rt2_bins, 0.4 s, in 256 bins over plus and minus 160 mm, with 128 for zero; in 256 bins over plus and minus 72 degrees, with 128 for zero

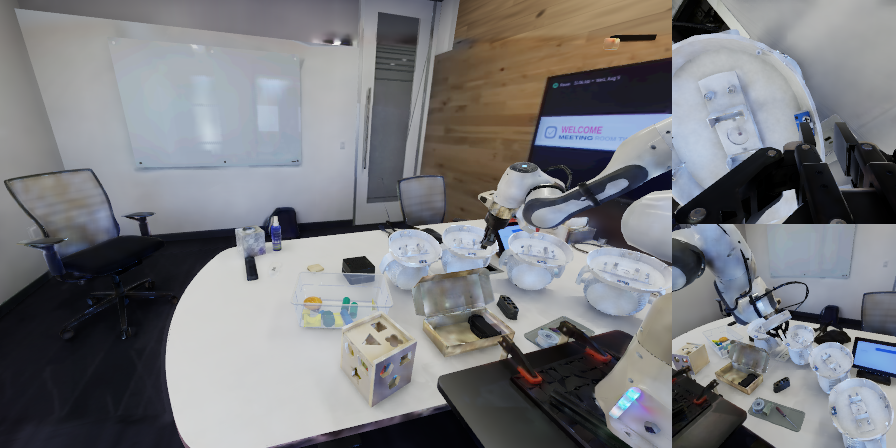R 590 -208 237, 36 -18 -91, -66 64 -39, 21. Camera -150 634 655, 89 -29 -35, -29 -96 3

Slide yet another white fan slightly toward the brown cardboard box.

0 143 149 122 128 128 131 197
